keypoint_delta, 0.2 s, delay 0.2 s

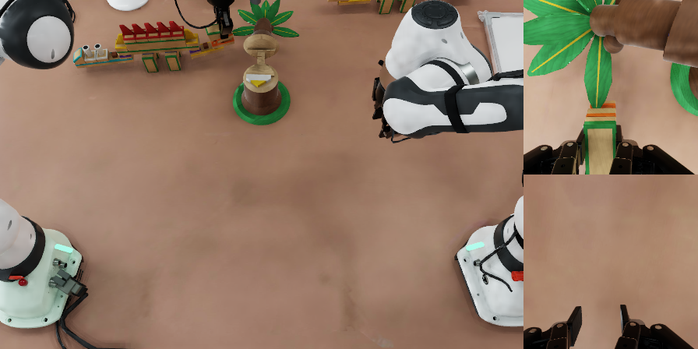R 254 885 504, 0 100 0, 19 0 -98, 46. L -124 952 840, -6 100 -4, 28 -2 -96, 32. Camera 1048, -2 92 40, 100 2 0

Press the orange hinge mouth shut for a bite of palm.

R500500500501500496499500504 L512505511486501534504500473
